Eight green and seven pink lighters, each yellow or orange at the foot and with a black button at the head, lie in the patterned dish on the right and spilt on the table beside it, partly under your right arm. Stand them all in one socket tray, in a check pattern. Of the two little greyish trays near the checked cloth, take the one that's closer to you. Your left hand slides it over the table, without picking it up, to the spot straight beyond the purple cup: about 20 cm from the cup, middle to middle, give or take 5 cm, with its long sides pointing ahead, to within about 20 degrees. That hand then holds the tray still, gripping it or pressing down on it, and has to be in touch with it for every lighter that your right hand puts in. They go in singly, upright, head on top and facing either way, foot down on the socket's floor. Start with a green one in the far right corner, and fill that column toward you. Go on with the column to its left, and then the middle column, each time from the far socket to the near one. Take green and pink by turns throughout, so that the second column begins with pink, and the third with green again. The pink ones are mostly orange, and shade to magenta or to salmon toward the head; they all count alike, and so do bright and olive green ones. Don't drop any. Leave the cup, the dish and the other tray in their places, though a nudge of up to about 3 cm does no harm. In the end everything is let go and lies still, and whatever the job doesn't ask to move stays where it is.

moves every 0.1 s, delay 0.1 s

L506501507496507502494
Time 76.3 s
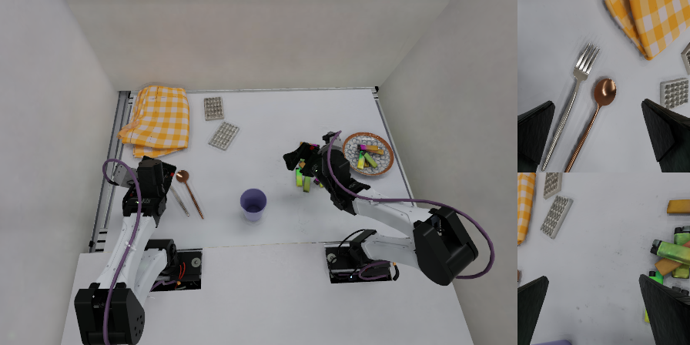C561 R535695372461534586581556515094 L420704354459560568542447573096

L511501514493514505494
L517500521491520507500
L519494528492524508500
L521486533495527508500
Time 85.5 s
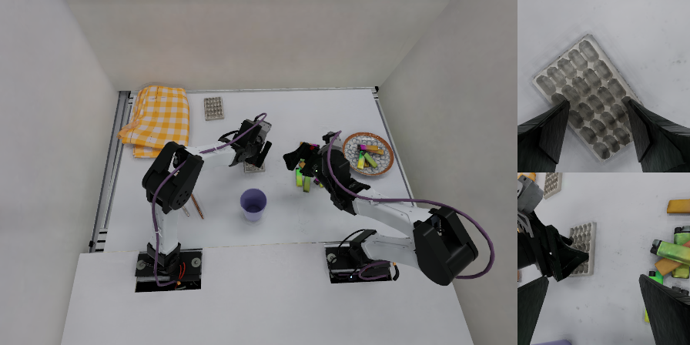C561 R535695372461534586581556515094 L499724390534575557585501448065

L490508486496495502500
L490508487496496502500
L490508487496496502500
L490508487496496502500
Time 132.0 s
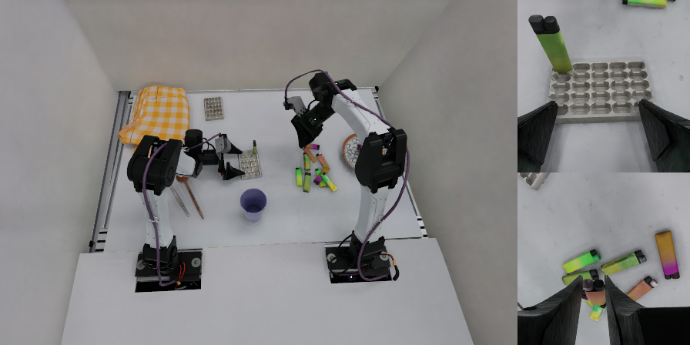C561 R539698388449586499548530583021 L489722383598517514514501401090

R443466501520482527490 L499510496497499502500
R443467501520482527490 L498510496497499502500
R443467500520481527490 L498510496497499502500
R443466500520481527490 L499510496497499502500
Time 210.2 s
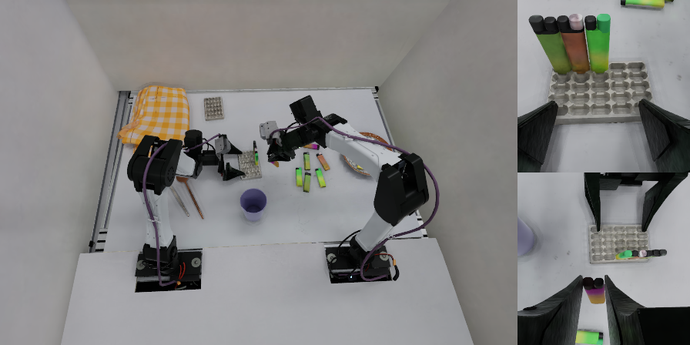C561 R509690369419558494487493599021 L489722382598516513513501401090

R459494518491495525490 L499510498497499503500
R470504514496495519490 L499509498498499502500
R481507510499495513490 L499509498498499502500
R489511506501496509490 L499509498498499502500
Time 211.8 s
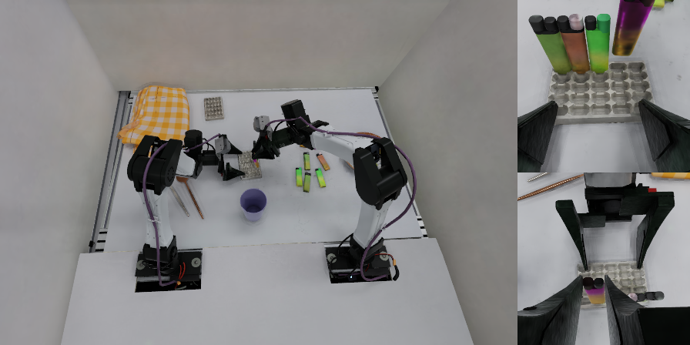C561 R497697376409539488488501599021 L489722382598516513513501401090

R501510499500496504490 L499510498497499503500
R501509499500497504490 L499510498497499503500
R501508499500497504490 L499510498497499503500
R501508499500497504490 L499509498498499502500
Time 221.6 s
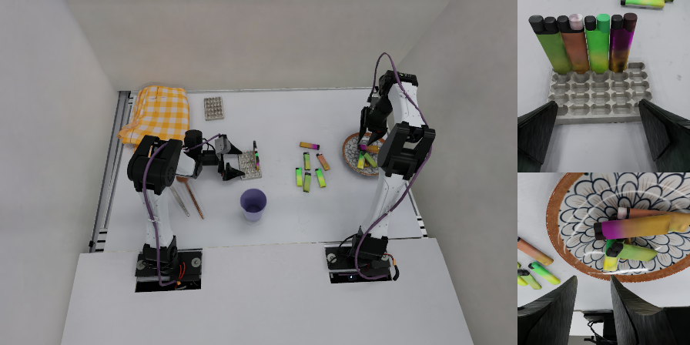C561 R601705395489599498596510474033 L489722382598516513513501401090

R512505500500502496500 L499510498497499503500
R511506500500502496500 L499509498498499502500
R511507499500501496500 L499509498498499502500
R511506499500501496500 L499509498498499502500
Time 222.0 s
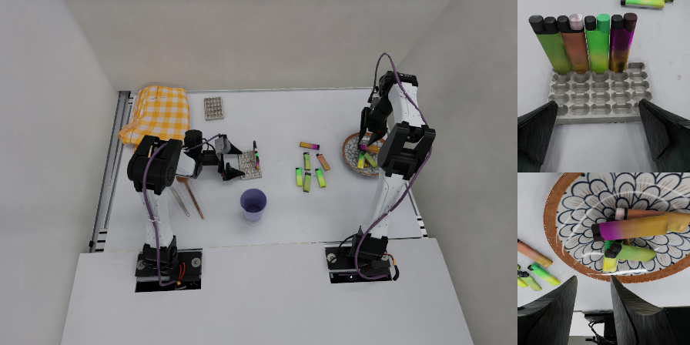C561 R601706395489599498596510473033 L489722382598516513513501401090

R512504499500501496500 L499510498497499503500
R512502500501501496500 L499510498497499503500
R511501500501501496500 L499510498497499503500
R511501500501501496500 L499509498498499502500
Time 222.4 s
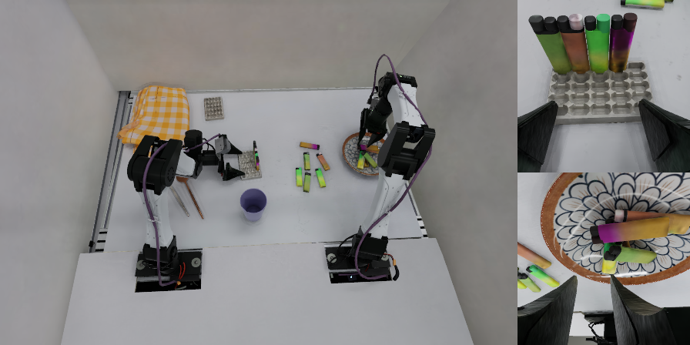C561 R601707394490599498596509473033 L489722382598516513513501401090

R511500500501501496500 L499509498498499502500
R510499500501501497500 L499509498498499502500
R508499500 L499510498497499503500
R504498500 L499510498497499503500
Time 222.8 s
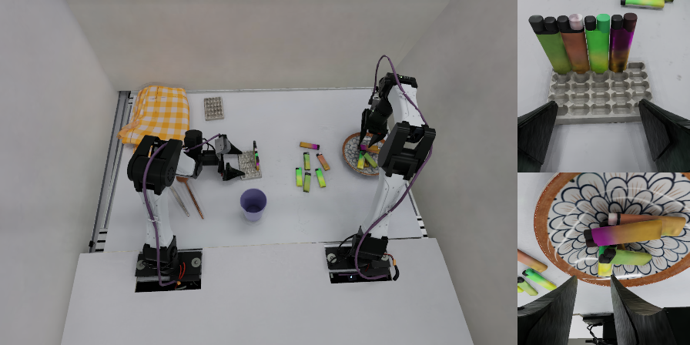C561 R603708395492600498596507473033 L489722382598516513513501401090

R501498500 L499510498497499503500
R499498500 L499509498498499502500
R499497500 L499509498498499502500
R499497500 L499509498498499502500
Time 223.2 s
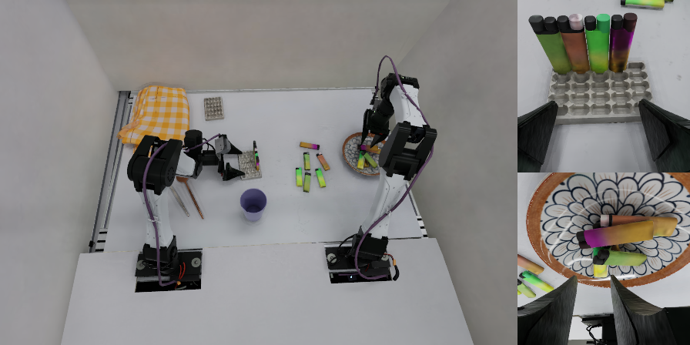C561 R604708394493600498596506472033 L489722382598516513513501401090

R499497500 L499510498497499503500
R499497500 L499509498497499503500
R499497500 L499510498497499503500
R499497500 L499509498498499502500
R499497500 L499509498498499502500
R499497500 L499509498498499502500
R499497500 L499510498497499503500
R499497500 L499510498497499503500
R499497500 L499510498497499503500
R499498500 L499509498498499502500
R499498500 L499509498498499502500
R499498500 L499509498498499502500
R499498500 L499510498497499503500
L499510498497499503500
L499510498497499503500
L499509498498499502500
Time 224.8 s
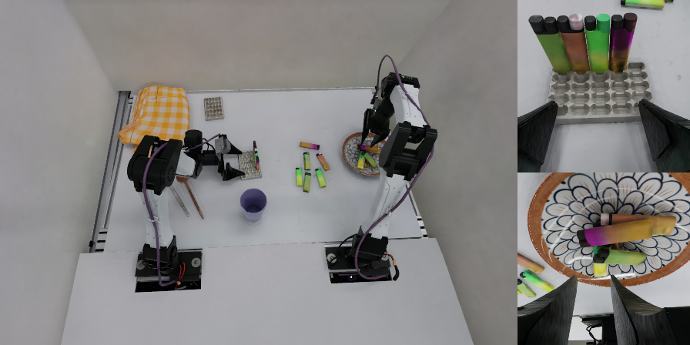C561 R604707394493600499596506472033 L489722382598516513513501401090

L499509498498499502500
R485499501 L499509498498499502500
R470497502499498500500 L499510498497499503500
R458496503 L499510498497499503500
R450496504499496500500 L499510498497499503500
R451498502498497499500 L499509498498499502500
R455499501497497499500 L499509498498499502500
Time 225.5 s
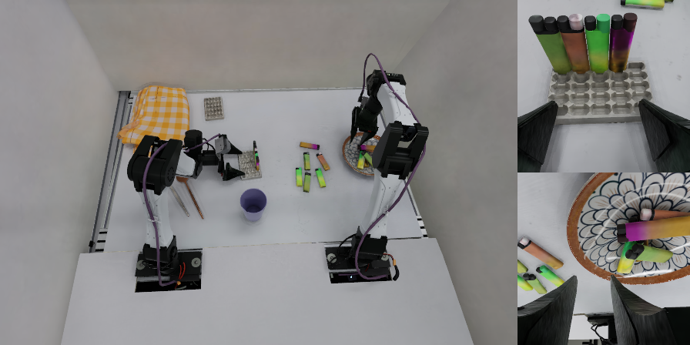C561 R592706396493600498597506478033 L489722382598516513513501401090

R456501501496497499500 L499509498498499502500
R457501503496496498500 L499510498497499503500
R458503505497496498500 L499510498497499503500
R457511505496496497500 L499510498497499503500
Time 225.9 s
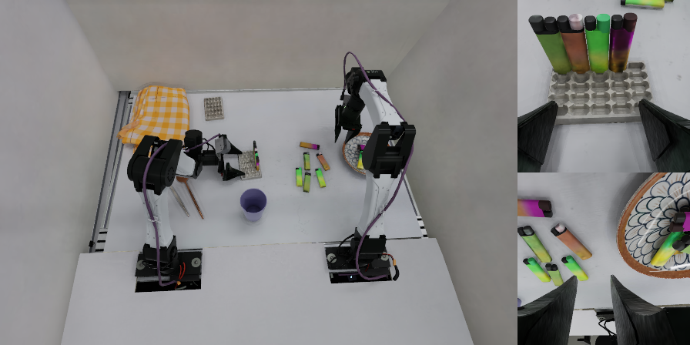C561 R577703396493600498599506485033 L489722382598516513513501401090

R457520503493496497500 L499509498498499502500
R459523503493497496500 L499509498498499502500
R462523504493497496500 L499509498498499502500
R468522502494498496500 L499510498497499503500
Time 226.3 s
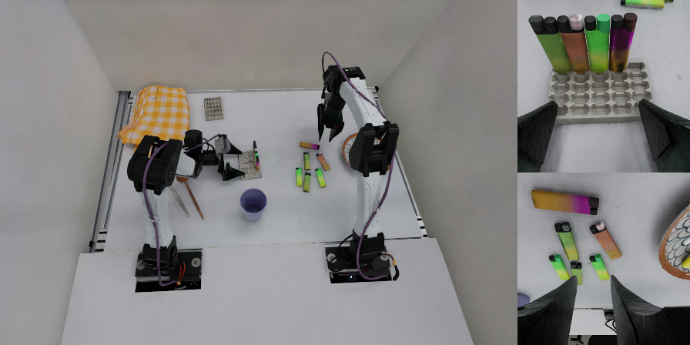C561 R562704397494600496600506492033 L489722382598516513513501401090

R475520502495498496500 L499510498497499503500
R481520500495499496500 L499510498497499503500
R485519501495499496500 L499509498498499502500
R488518501496500496500 L499509498498499502500
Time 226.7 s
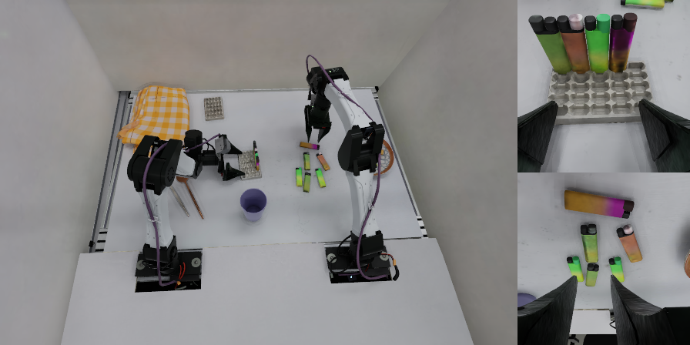C561 R553705397495600495600504496033 L489722382598516513513501401090

R492518501496500496500 L499509498498499502500
R496520499495501496500 L499510498497499503500
R499522500496501497500 L499510498497499503500
R501525500496502497500 L499510498497499503500
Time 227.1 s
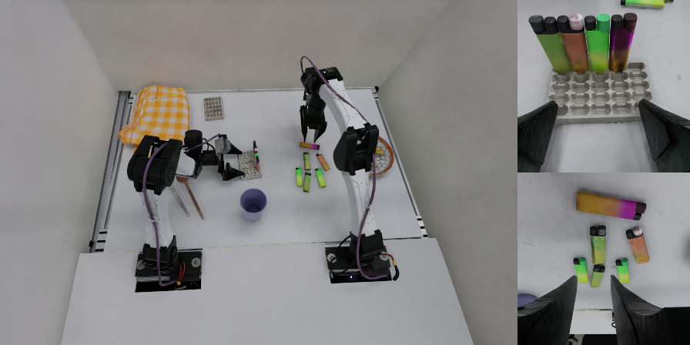C561 R550706398496600494600504498033 L489722382598516513513501401090

R501526500496501497500 L499509498498499502500
R501524501497501497500 L499509498498499502500
R500520504 L499509498498499502500
R500519503 L499510498497499503500
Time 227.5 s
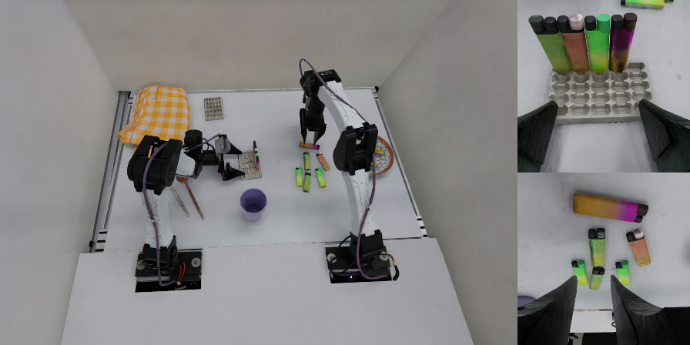C561 R551709397497600492600503497034 L489722382598516513513501401090

R500517503 L499510498497499503500
R501517502498501498500 L499510498497499503500
R501516502498501498500 L499509498498499502500
R501516501498501498500 L499509498498499502500
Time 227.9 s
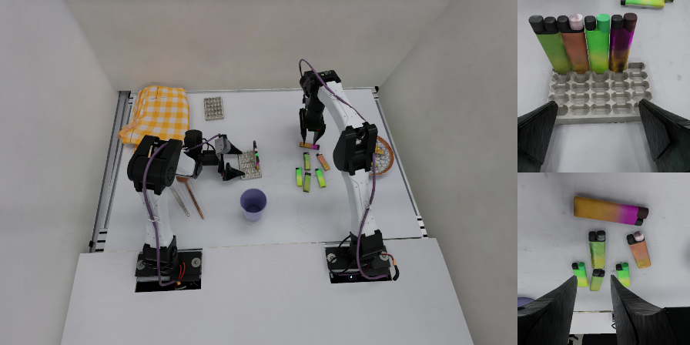C561 R550710397497600492600503497034 L489722382598516513513501401090

R501515501498501498500 L499509498498499502500
R501514500498501498500 L499510498497499503500
R500511500 L499510498497499503500
R500506500 L499510498497499503500
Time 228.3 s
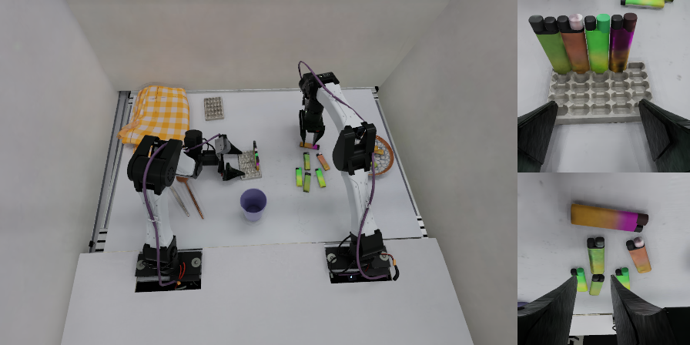C561 R551713398498600491600501496034 L489722382598516513513501401090

L499509498498499502500
R499498500 L499509498498499502500
R499498500 L499509498498499502500
R499498500 L499510498497499503500
R499498500 L499510498497499503500
R499498500 L499510498497499503500
R500498500 L499509498498499502500
L499509498498499502500
L499509498498499502500
R500498500 L499510498497499503500
L499510498497499503500
L499510498497499503500
R500498500 L499509498498499502500
L499509498498499502500
L499509498498499502500
L499510498497499503500
R500508501505500500509 L499510498497499503500
R500516501508501500509 L499510498497499503500
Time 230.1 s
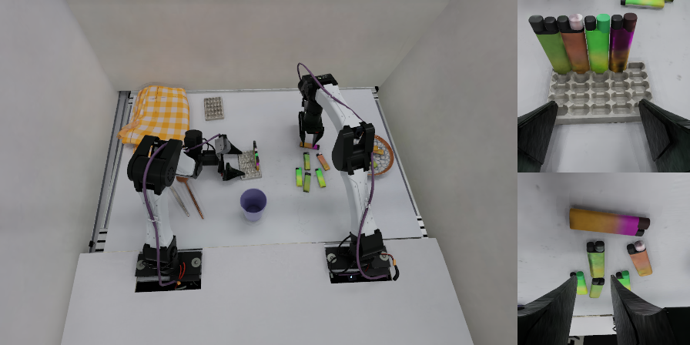C561 R551714397499600491600501496034 L489722382598516513513501401090

R501515501509501500507 L499509498498499502500
R498507511513501501500 L499509498498499502500
R496500519516501502500 L499509498498499502500
R497500516514500501500 L499510498497499503500
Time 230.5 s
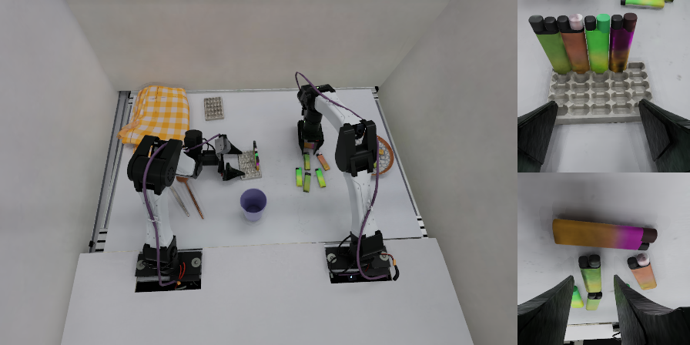C561 R552722394500600491600499496040 L489722382598516513513501401090

R498500511511500501500 L499510498497499503500
R498500510509500501500 L499510498497499503500
R498499508507500501500 L499509498498499502500
R499498508507501501500 L499509498498499502500
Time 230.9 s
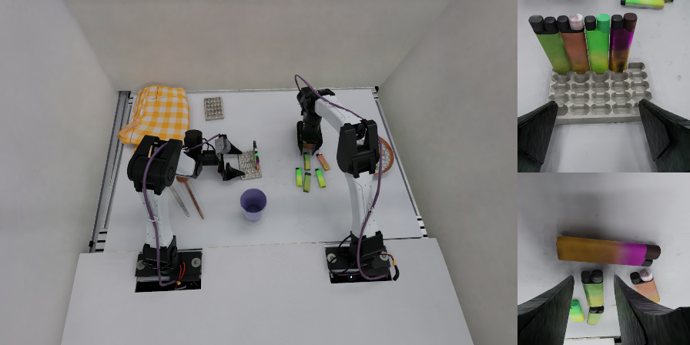C561 R551726396500600497600500496040 L489722382598516513513501401090

R499497506506500501500 L499509498498499502500
R499498504505500501500 L499510498497499503500
R500498504504500500500 L499510498497499503500
R500498503504500500500 L499510498497499503500
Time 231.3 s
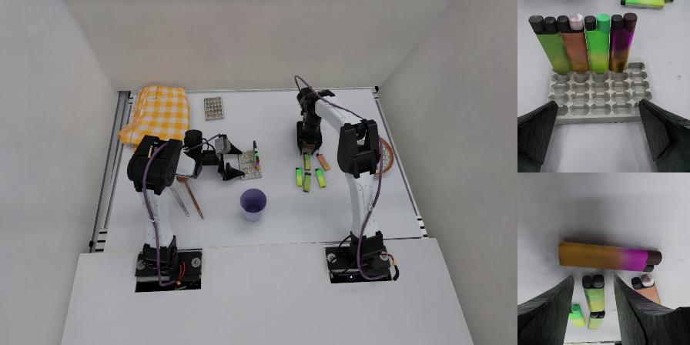C561 R551726396499600498600501496040 L489722382598516513513501401090

R500498502503500500500 L499509498498499502500
R500498502503500500500 L499509498498499502500
R500498502503500500500 L499509498498499502500
R500498502503500500500 L499510498497499503500
R500498502 L499510498497499503500
R500498502 L499510498497499503500
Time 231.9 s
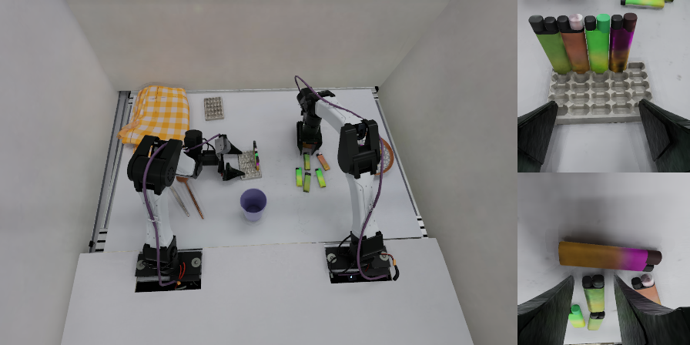C561 R551726396499600500600501496040 L489722382598516513513501401090

R500498502 L499509498498499502500
R500498502 L499509498498499502500
R500498502 L499509498498499502500
R500498502 L499510498497499503500
R500498502 L499510498497499503500
R500498502 L499510498497499503500
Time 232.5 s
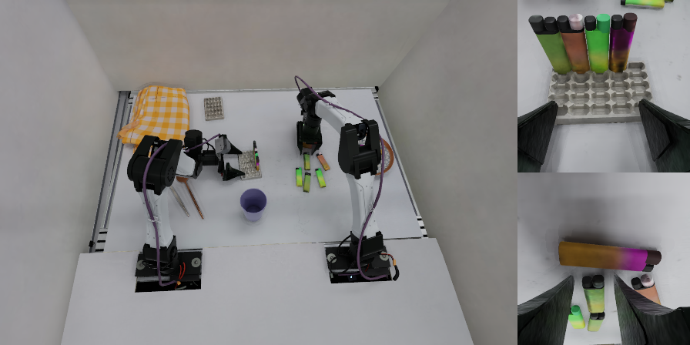C561 R551726397499600501600501496040 L489722382598516513513501401090

R500498501 L499509498498499502500
L499509498498499502500
L499509498498499502500
L499510498497499503500
L499510498497499503500
L499510498497499503500
L499509498498499502500
L499509498498499502500
L499509498498499502500
L499510498497499503500
L499510498497499503500
L499510498497499503500
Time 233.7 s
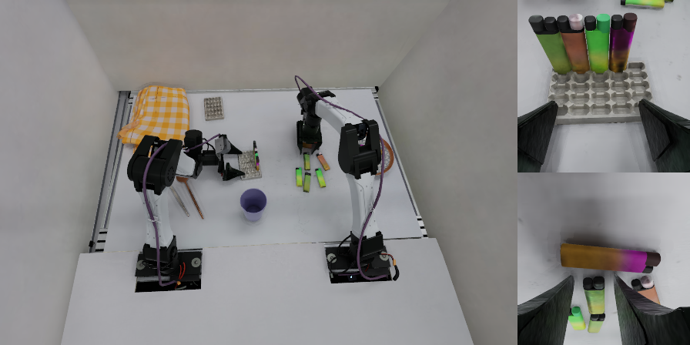C561 R551726397499600502600501496040 L489722382598516513513501401090

L499509498498499502500
R500500500500500500468 L499509498498499502500
R500500500500500500468 L499509498498499502500
R500500500500500500475 L499510498497499503500
R500499500500500500488 L499510498497499503500
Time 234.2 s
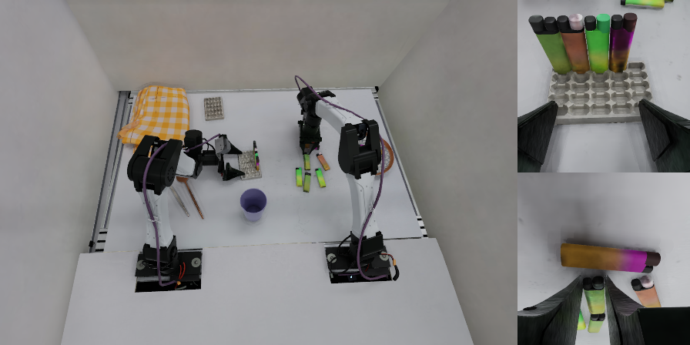C561 R551726397499600502600501496022 L489722382598516513513501401090

R500499500500500500488 L499510498497499503500
R500499500500500500488 L499509498498499502500
R500494500 L499509498498499502500
R500489500 L499509498498499502500
R500476500 L499510498497499503500
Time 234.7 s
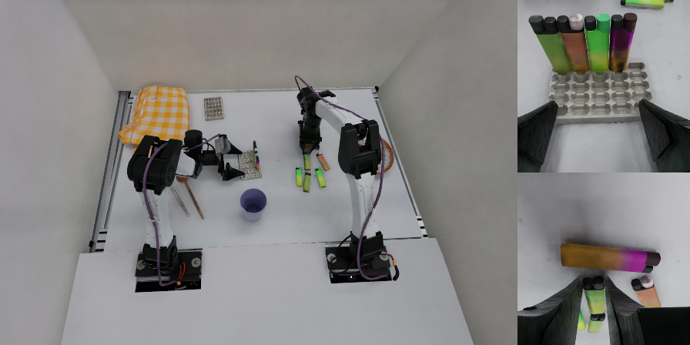C561 R551726397499600502600501496022 L489722382598516513513501401090

R500464500 L499510498497499503500
R500458498 L499510498497499503500
R501457495 L499509498498499502500
R502472491497500499490 L499509498498499502500
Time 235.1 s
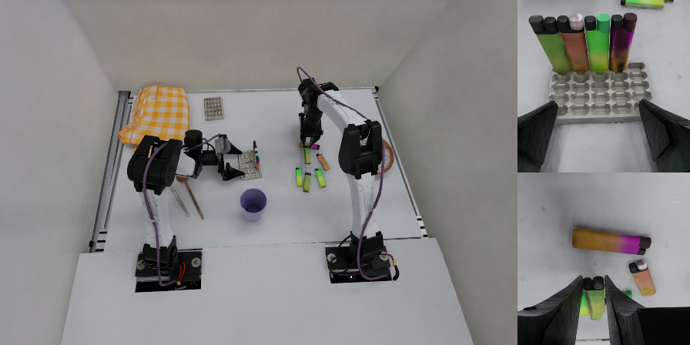C561 R550716400498600506600502496022 L489722382598516513513501401090

R502487489495500499490 L499509498498499502500
R502499488494500499490 L499510498497499503500
R502502491495500499490 L499510498497499503500
R501503495497500499490 L499510498497499503500
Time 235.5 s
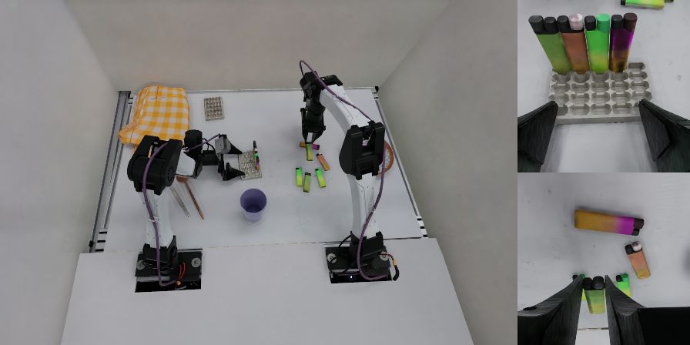C561 R551710399499600505600502496022 L489722382598516513513501401090

R500503496 L499509498498499502500
R500503498 L499509498498499502500
R500503498 L499509498498499503500
R500503499 L499510498497499503500
